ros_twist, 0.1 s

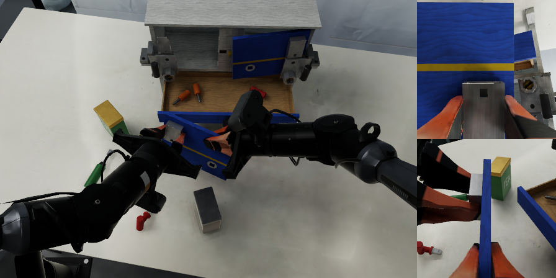R 285 28 174, 12 87 -49, 95 -24 -21, 8. L 285 105 172, 84 -17 -52, 26 96 11, 32. Camera 6 -3 704, 47 6 -88, 14 -99 1

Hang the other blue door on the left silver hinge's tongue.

right_twist: {linear: {x: -0.004, y: -0.003, z: -0.009}, angular: {x: 0.00, y: 0.00, z: 0.00}}
right_gripper: {position: 0.000}
left_twist: {linear: {x: 0.000, y: 0.000, z: 0.000}, angular: {x: 0.00, y: 0.00, z: 0.00}}
left_gripper: {position: 0.022}
